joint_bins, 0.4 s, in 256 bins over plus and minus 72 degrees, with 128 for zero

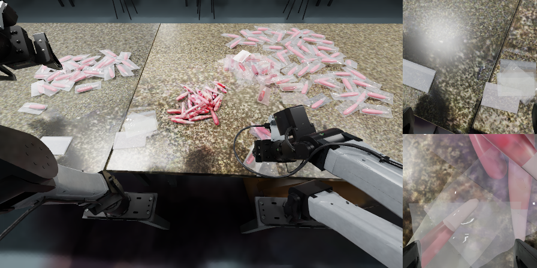R joints 19 48 21 -38 0 15, 180 -200 32, 40 13 -91, 8 -99 -11, 75. L joints 36 76 99 -84 7 11, 233 406 314, 46 19 -87, 39 -92 1, 98. Camera -90 0 548, 55 3 -83, 4 -100 -2

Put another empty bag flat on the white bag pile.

128 128 150 103 128 128 184 128 128 128 128 128 128 255
